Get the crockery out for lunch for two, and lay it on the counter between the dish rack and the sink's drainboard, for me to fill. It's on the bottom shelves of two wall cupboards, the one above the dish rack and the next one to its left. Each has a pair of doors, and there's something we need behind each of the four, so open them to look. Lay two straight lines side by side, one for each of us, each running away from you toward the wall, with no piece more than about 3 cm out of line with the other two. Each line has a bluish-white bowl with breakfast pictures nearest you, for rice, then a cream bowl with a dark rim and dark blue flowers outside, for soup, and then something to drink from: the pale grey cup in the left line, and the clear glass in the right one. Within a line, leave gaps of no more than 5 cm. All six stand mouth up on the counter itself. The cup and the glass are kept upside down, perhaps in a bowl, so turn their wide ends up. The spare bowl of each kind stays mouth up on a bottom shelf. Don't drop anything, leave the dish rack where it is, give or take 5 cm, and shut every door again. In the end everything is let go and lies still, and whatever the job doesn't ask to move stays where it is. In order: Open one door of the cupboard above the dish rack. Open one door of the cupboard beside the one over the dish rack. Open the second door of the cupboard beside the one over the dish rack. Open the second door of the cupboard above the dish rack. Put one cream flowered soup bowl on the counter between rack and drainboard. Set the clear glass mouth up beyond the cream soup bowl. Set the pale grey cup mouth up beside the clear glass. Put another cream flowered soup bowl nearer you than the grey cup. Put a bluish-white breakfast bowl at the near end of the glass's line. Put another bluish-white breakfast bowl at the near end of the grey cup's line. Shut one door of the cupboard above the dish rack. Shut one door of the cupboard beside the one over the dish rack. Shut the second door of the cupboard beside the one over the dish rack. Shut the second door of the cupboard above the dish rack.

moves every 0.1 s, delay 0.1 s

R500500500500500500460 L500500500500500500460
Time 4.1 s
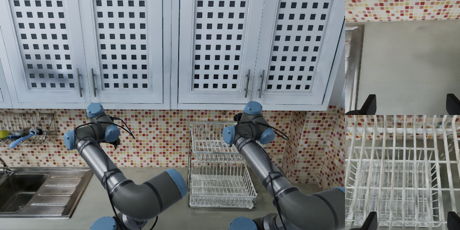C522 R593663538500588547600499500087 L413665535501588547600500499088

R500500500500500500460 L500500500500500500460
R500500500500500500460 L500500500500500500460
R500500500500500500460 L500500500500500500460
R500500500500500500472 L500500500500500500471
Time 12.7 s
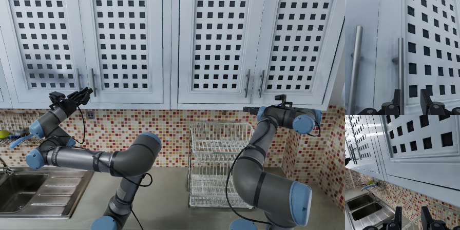C522 R591602530416502555554517582028 L395583543552461576582500443028

R502466511519506511500
R507469513517509510500
R512474515516512509500
R516478516514514508500
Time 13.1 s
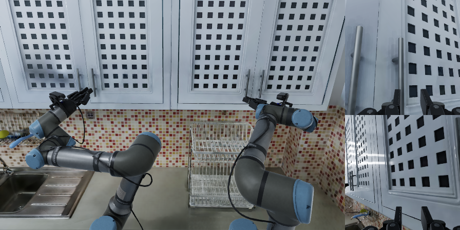C522 R592590535423476559559507580028 L395583543552461576582500443028

R518483516511515506500
R519488515509514505500
R518492514507514503500
R517496512505513502500
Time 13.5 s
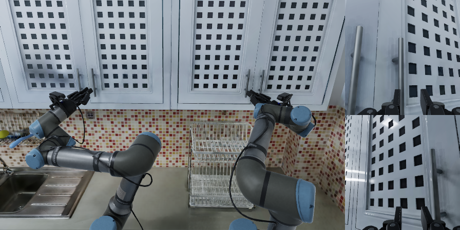C522 R599584541437462568573502569028 L395583543552461576582500443028

R514498510503511501500
R511498507502508500500
R506499504501505500500
R503500502
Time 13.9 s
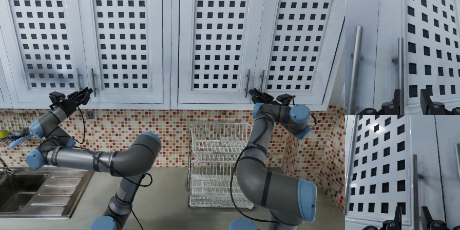C522 R604583544447458574581500559028 L395583543552461576582500443028

hold
hold
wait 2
R497496504 L501497505
R495492507 L503495510
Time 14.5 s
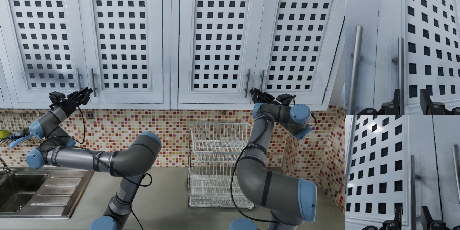C522 R604583545448458574582501558028 L395583543552460576582500443028

R494488510 L505492514
R494488510 L505492514
R496492507 L503494510
R495494508 L504495509
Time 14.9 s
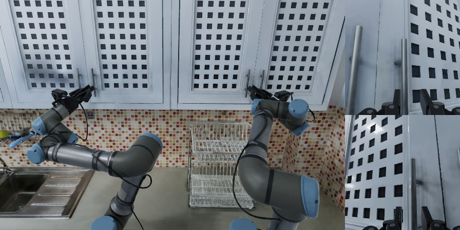C522 R602580548448458574582501558028 L396580548552460576582500443028

R494494510 L506495510
R492492513 L510493512
R493493511 L509494511
R494496500 L507496500499502501500
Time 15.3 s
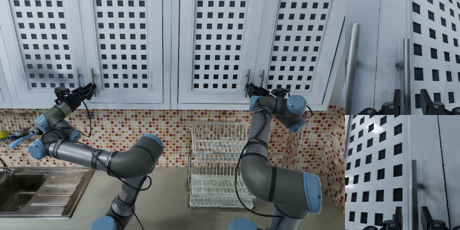C522 R599577551448458574582501558028 L398579551552460576582499443028

R495497491501499500500 L505497491499504502500
R495498484 L504498484498505502500
R495498483501498500500 L504499484499505501500
R494499483 L504499483498505501500
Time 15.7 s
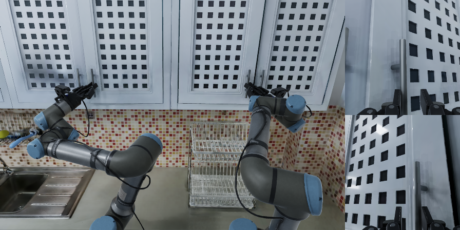C522 R598577549447457573581500558028 L400577549556463574580500440029

R496499487501498501500 L503500487499504501500
R496499487 L502500488498503501500
R497500486501498501500 L502500487499503502500
R496500483 L502500484498504502500
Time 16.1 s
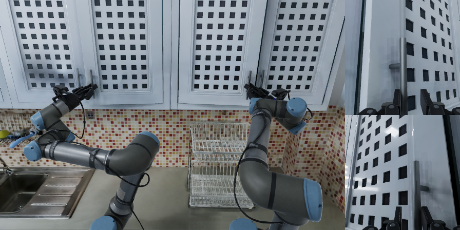C522 R596576544446456572580500560028 L402578544560465572577500436028

R496500483501498500500 L503500483498504502500
R496499483500498500500 L503499484498503502500
R496500484500497500500 L503499484498503502500
R496500484 L503499484498503502500
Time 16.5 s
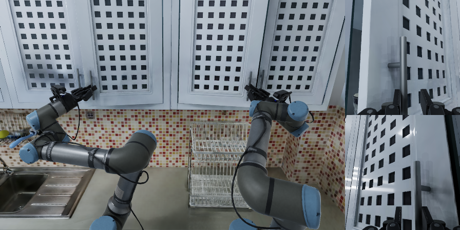C522 R595576537444456570578500562028 L403578538564468570574500433028

R495500484501498501500 L504500484498503502500
R495499484 L504500484498503502500
R495500484501498501500 L505500484498503502500
R495499484501498500500 L505499484498503502500
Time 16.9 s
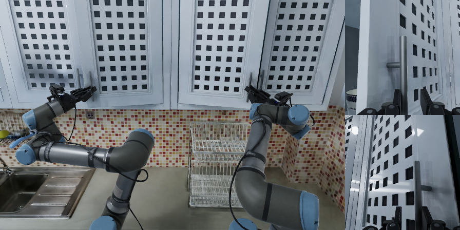C522 R594576532443455569577500564028 L404578532567472568571500430028

R495500484501497500500 L505500485498502502500
R494500485 L505499485498502503500
R493500484500498501500 L506500484498502503500
R493500484 L506499484499502502500
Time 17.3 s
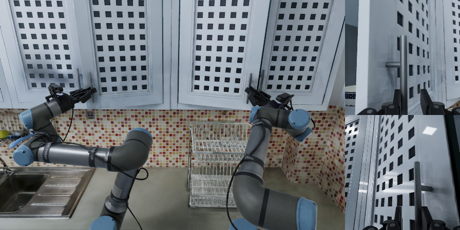C522 R592576526441454567575500566028 L406578527570475567569500428028

R493500484500498501500 L506500484499502502500
R493500485501498500500 L507500485499502502500
R493500486 L506500486498502502500
R500503487 L501501489
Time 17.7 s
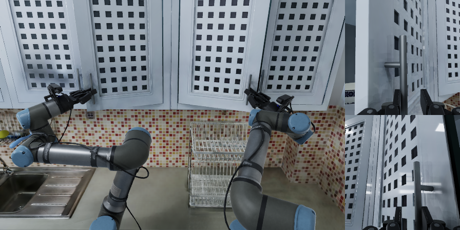C522 R589576520440453565573500568028 L409578521572478566568500426028

R506505488 L495502491
R510507489 L491502492
R509507489 L490502492
R509508489 L491502492
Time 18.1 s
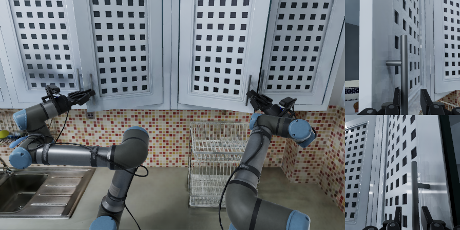C522 R591578516440453565573500568028 L407578518573479566567500426028

R509508489 L492502493
R509508489 L491502493
R509507488 L491502493
R509507488 L491503492
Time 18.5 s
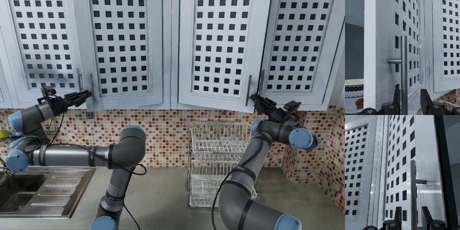C522 R595581513440453565573500568028 L404579515573479566567500426028

R509508489 L491502492
R509508489 L491502492
R509508489 L491502492
R509507489 L492502492
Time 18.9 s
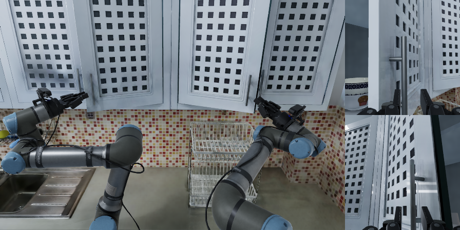C522 R599584509440453565573500568028 L401580512573479566567500426028

R510508489 L491502492
R510508489 L491502493
R510508489 L491503493
R506505493 L494502495
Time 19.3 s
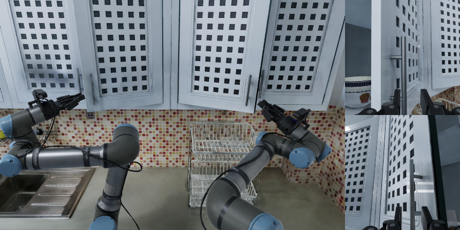C522 R602586505440453565573500568028 L398581509573479566567500426028

R506503502500497500500 L495502502500502500500
R505502511500495500500 L496502509500503500500
R506503515500493501500 L496503513500504501500
R505502515500494501500 L496503513500504501500
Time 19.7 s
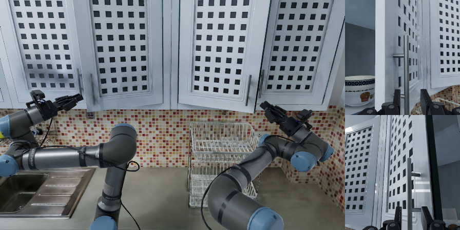C522 R604588506437453562571500571028 L396582510574479564565500424028

R505501514500494500500 L496503513500505501500
R506501515500494500500 L496504513500505500500
R505502514500493500500 L496504513500505500500
R505502515500493501500 L496504513500504500500
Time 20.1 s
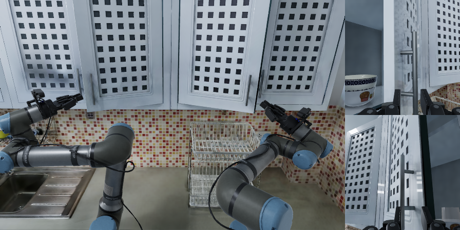C522 R606589511433453557565500576028 L394583515578479559561500420028

R505502514500494500500 L496503513500504501500
R506501515500494500500 L496503513500504501500
R506501515500494500500 L495503513500505500500
R505501515500493501500 L495503513500505500500
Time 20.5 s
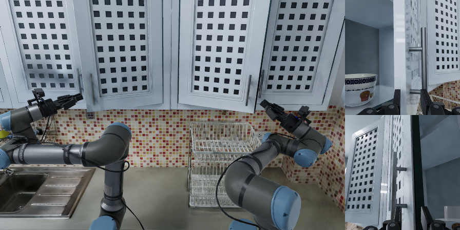C522 R608590517429453552559500581028 L393584519581480555556500417028

R505501514501494500500 L496503513500505500500
R505502514501494500500 L496504513500504501500
R505502514500494500500 L496504513500504500500
R505502515500493501500 L495504513500504501500
